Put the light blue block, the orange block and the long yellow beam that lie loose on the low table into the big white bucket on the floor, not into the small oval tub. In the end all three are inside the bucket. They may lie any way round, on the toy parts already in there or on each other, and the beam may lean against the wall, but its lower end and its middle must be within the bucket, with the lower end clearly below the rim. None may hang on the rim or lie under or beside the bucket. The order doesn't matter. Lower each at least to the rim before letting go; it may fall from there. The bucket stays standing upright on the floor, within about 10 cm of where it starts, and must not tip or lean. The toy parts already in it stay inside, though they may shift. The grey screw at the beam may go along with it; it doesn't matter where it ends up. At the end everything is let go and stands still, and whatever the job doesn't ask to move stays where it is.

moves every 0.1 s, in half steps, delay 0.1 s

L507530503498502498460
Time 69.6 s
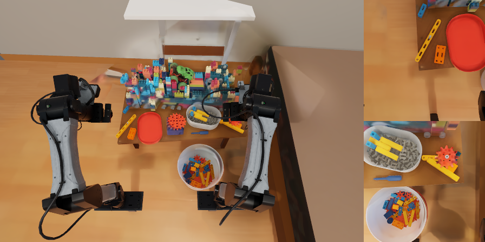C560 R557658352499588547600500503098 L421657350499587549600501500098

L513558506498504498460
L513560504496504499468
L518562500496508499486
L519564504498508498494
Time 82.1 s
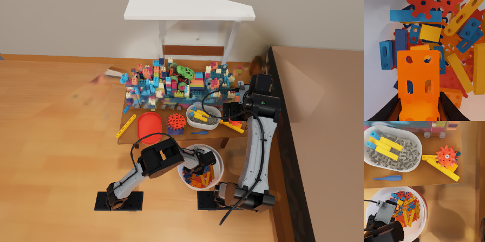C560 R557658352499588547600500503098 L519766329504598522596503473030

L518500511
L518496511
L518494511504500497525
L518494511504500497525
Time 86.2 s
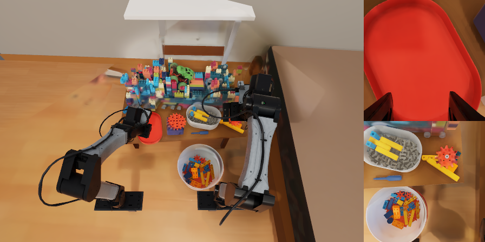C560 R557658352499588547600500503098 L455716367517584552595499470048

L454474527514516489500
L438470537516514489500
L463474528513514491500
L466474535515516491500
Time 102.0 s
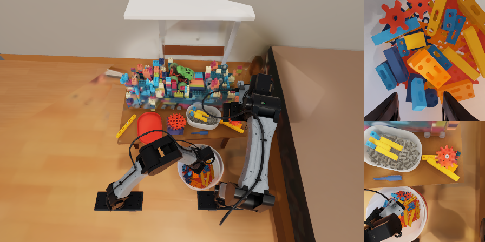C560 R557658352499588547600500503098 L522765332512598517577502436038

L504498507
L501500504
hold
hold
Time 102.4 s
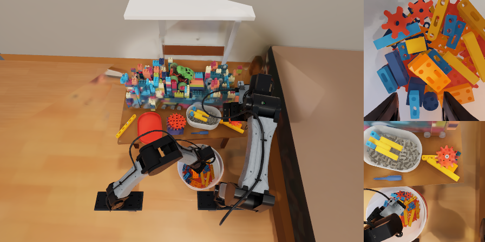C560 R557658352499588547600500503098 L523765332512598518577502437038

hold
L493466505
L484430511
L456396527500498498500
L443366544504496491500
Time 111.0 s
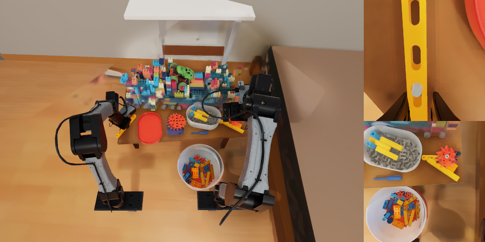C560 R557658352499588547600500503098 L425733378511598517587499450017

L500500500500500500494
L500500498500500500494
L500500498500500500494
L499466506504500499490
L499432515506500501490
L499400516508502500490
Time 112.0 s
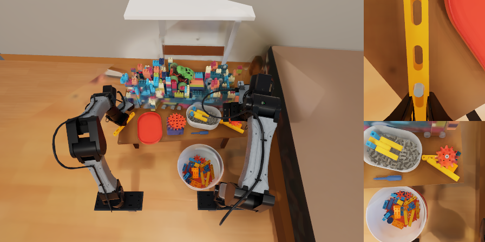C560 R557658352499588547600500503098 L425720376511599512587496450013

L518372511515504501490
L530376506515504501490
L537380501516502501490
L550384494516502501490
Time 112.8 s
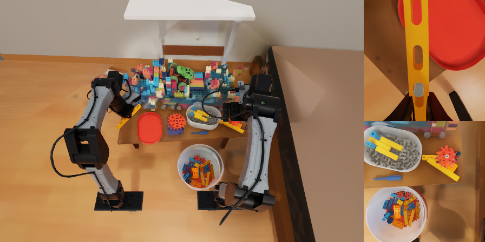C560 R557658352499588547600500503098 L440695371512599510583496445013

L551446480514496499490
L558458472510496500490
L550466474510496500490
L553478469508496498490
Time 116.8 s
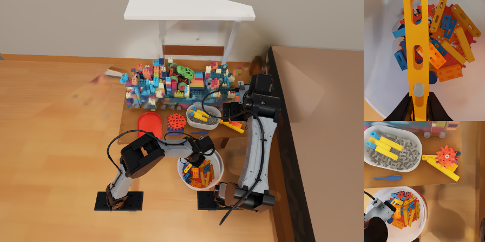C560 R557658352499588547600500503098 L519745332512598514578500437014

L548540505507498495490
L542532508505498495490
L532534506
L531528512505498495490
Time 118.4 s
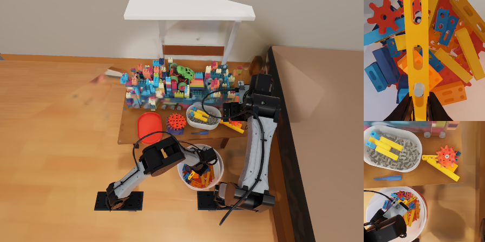C560 R557658352499588547600500503098 L524768329511598515578501437014

L521488514505500495490
L521488514505500495490
L521488514505500495490
L521488514505500495490
L517490513505500497490
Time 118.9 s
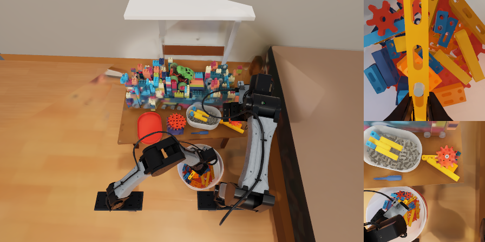C560 R557658352499588547600500503098 L525767330512598515578500437014

L512492510
L505496505
hold
hold
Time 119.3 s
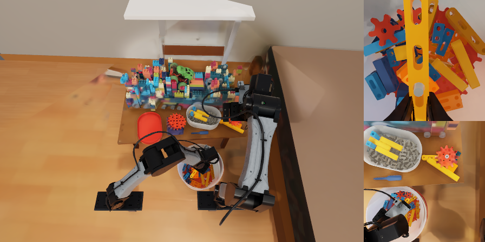C560 R557658352499588547600500503098 L527766332513598517578500438014

hold
L500502498498500500532
L500500498498500500532
L500500498498500500521
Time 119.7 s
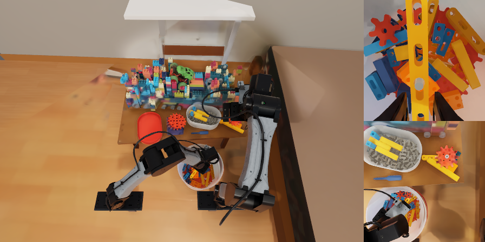C560 R557658352499588547600500503098 L527766332513598517578501438044

hold
hold
hold
L500472500
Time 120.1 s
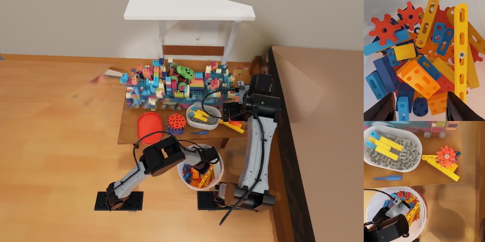C560 R557658352499588547600500503098 L527766332513598517578501438044

L500444500
L507398503
L522350510506500489500
L538324517509500482500
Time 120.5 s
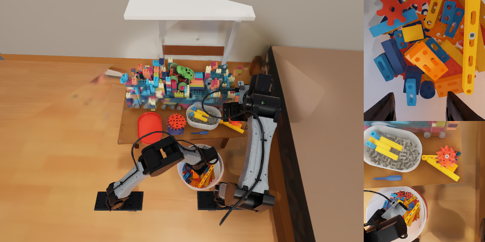C560 R557658352499588547600500503098 L522762329505599513578505437044

L538326519508500480500
L527358513507500484500
L518388509506500489500
L513426506504500491500
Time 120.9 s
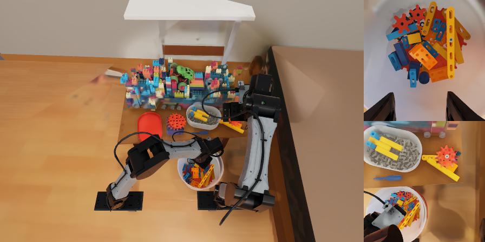C560 R557658352499588547600500503098 L526738331509598515578503437044

L513450506504500489500
L511462504504500491500
L509464504504500491500
L509464504504500491500
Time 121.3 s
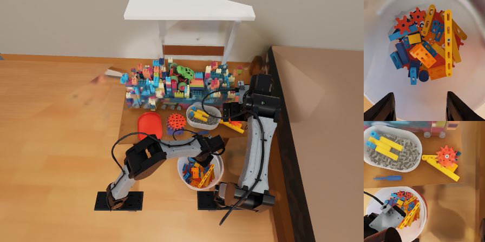C560 R557658352499588547600500503098 L526736331509598515578503437044

L509464504504500491500
L509470504504500491500
L504482501
L500496500
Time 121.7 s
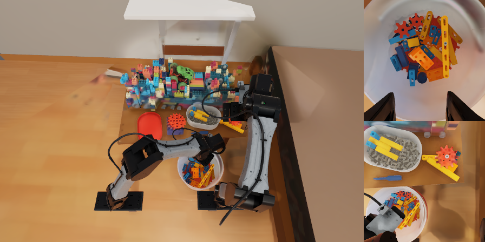C560 R557658352499588547600500503098 L528731332513598517578501438044

hold
L498506498
L496506499
L495506497
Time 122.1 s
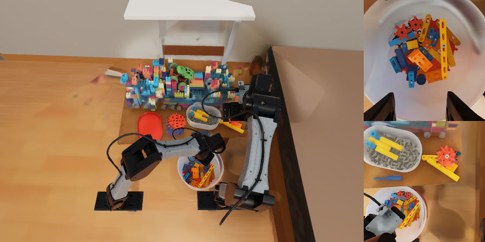C560 R557658352499588547600500503098 L528731332514597518578500438044

L495506497
L493506497
L495506497
L496504499
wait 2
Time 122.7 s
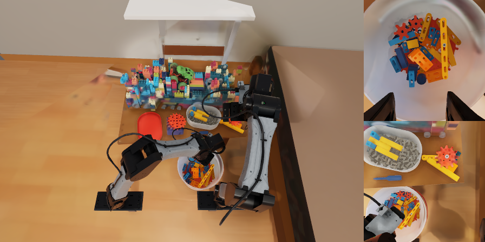C560 R557658352499588547600500503098 L528731332513598517578500438044

hold
hold
hold
hold
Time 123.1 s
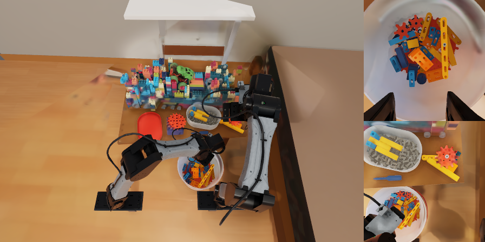C560 R557658352499588547600500503098 L528731332513598517578501438044

hold
hold
hold
hold
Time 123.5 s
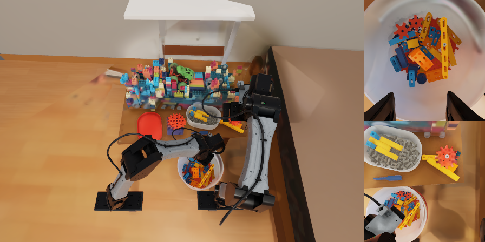C560 R557658352499588547600500503098 L528731332513598517578501438044

hold
hold
hold
hold
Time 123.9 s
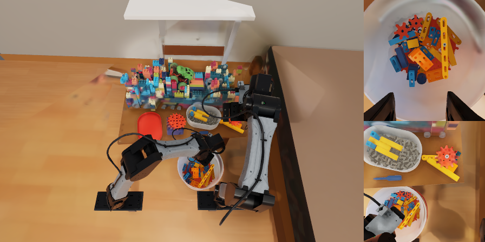C560 R557658352499588547600500503098 L528731332513598517578501438044

done
